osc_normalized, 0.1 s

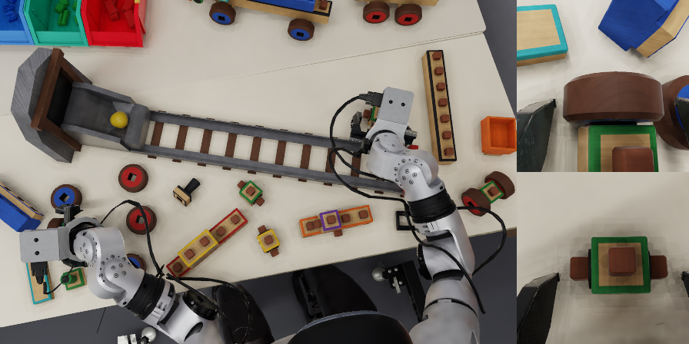R 383 -212 27, 62 -27 -74, -39 -92 1, 74. L 279 391 28, 32 65 -69, 94 -16 29, 69. Camera 138 62 822, 23 -4 -97, -17 -98 0

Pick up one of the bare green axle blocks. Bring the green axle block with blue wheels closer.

[0.012, -0.005, -0.012, 0.000, 0.000, 0.000, -0.80, -0.002, -0.002, -0.002, 0.000, 0.000, 0.000, -0.65]
